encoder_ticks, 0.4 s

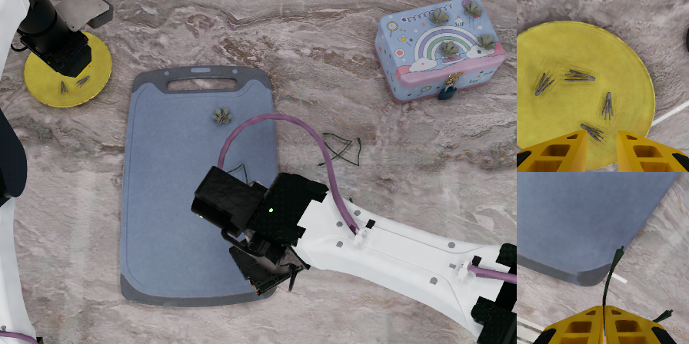R joints 59 103 75 -59 0 28, 171 -13 83, 3 4 -100, 53 -85 -2, 1. L joints 1 140 129 -73 3 41, 501 310 65, 10 -3 -99, -63 -77 -4, 19. Camera -1 -10 871, 36 2 -93, 1 -100 -2
2724,3219,2903,1379,2049,2363,1,2065,3643,3519,1223,2078,2511,19

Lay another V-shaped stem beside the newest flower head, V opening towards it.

2645,3341,3084,1335,2078,2136,0,2071,3653,3496,1235,2096,2529,19
